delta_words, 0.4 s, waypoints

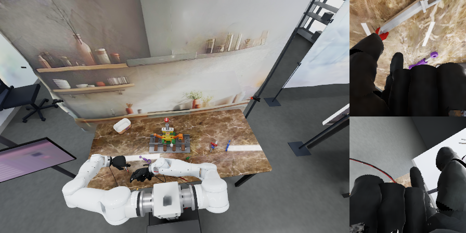R -323 1064 272, -83 -39 -41, 43 -90 0, 34, tips 4 -120 209, 13 -166 194, -24 -127 100, -12 -128 91, 9 -120 81. L -440 1199 411, 20 94 -28, 81 1 59, 26, tips -23 126 203, -13 154 193, -28 125 101, -16 123 93, 2 118 87. Camera 1262, -2 79 62, 100 2 0

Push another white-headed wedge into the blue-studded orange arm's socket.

R right 6 down 24 near 22 tipaway 16 ccw 8 tipright 3 open 3t500500500i500500500 L right 0 tipaway 0 open 2t501501500
